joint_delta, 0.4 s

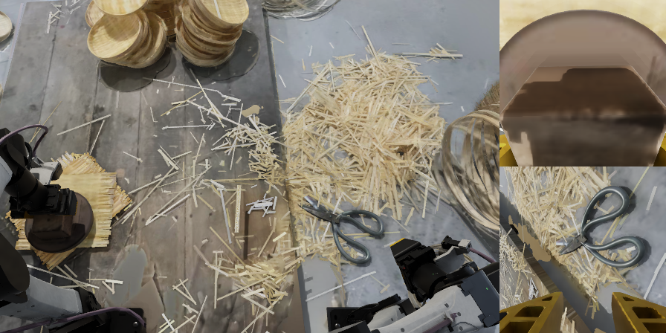R joints -67 43 28 -71 -42 -6, 140 -352 183, 63 22 -74, -62 -44 -65, 32. L joints 25 94 65 -64 -3 20, 239 435 161, -8 3 -100, 9 -100 -4, 68. Camera -29 -39 984, 43 1 -90, 1 -100 -1

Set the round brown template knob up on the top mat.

R321605524598748465497 L513505548496539486488
